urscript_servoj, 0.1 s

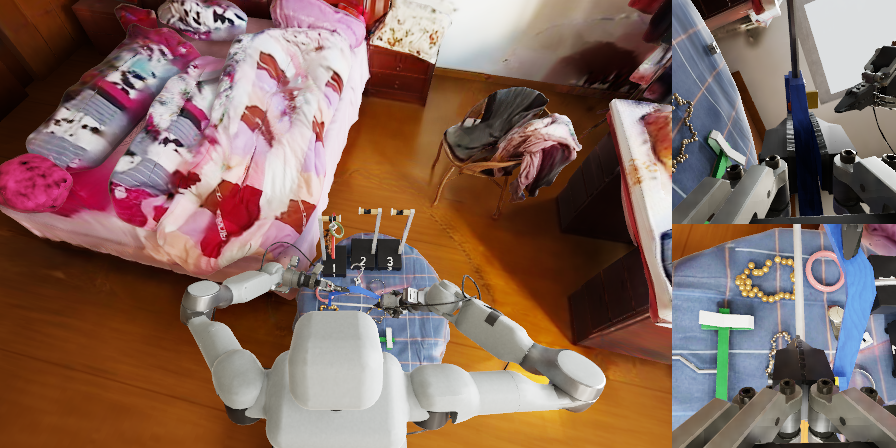R joints -3 6 -49 128 34 -20 -38, 329 -127 218, 20 59 -78, 98 -6 20, 0. L joints -1 -53 80 -67 -108 28 68, 398 -27 180, -23 -97 -4, -28 2 96, 10. Camera -100 -13 1442, 53 2 -84, 2 -100 -1
servoj([-0.0457, 0.0992, -0.8579, 2.2299, 0.5983, -0.3578, -0.6690]) # right
rq_move(255) # right
servoj([-0.0258, -0.9220, 1.3908, -1.1764, -1.8863, 0.4894, 1.1782]) # left
rq_move(230) # left

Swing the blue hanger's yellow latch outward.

servoj([-0.0533, 0.1050, -0.8648, 2.2188, 0.5897, -0.3486, -0.6630]) # right
rq_move(255) # left
